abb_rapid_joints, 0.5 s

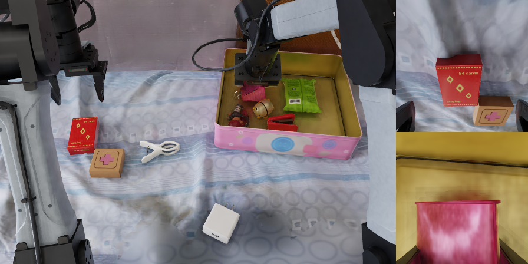R joints 18 123 87 -29 10 20, 484 -100 26, 45 -3 -89, -6 -100 1, 52. L joints 8 124 108 -86 0 4, 368 284 91, -20 -2 -98, 7 -100 1, 84. Camera -156 51 548, 67 -2 -74, -2 -100 0
T_ROB_R: MoveAbsJ [18.4,123.2,87.4,-29.1,9.8,19.6], vmax, fine, tool0;
T_ROB_R: g_MoveTo 52.0;
T_ROB_L: MoveAbsJ [8.4,124.0,108.5,-85.9,-0.3,4.0], vmax, fine, tool0;
T_ROB_L: g_MoveTo 84.5;

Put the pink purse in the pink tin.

T_ROB_R: MoveAbsJ [18.3,122.5,87.6,-28.0,10.9,19.6], vmax, fine, tool0;
T_ROB_R: g_MoveTo 47.0;
T_ROB_L: g_MoveTo 83.3;
